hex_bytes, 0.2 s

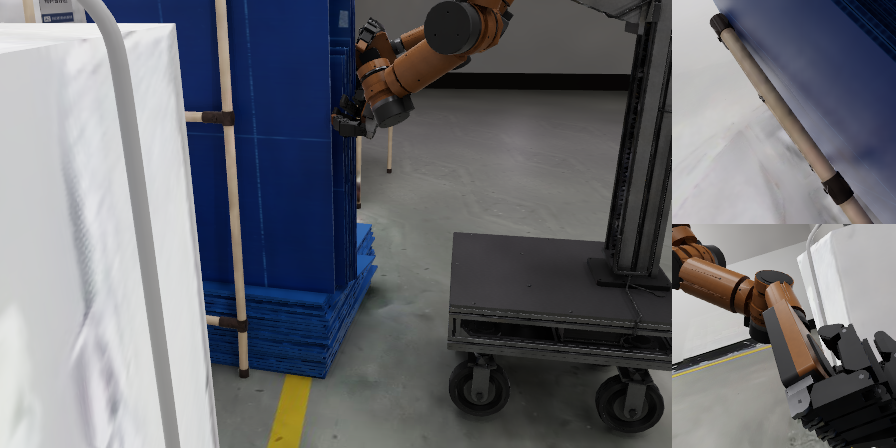R 39 199 1879, -24 8 -97, 48 -85 -19, 141, tips -88 -47 166, -174 -199 126, -151 -223 122, -37 -91 43, -18 -109 36. L -13 322 1756, -97 0 23, 23 -11 97, 0, tips -103 88 133, -84 93 129, -43 76 100, -37 91 43, -18 109 35. Base. Camera 1162, 0 34 94, 100 0 0

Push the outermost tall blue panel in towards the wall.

7FB7FD80180080080010A8008008008008008008008008008008008008008008007E57F88047F4803809FFF800800800800800800800800800800800800800800800800800800
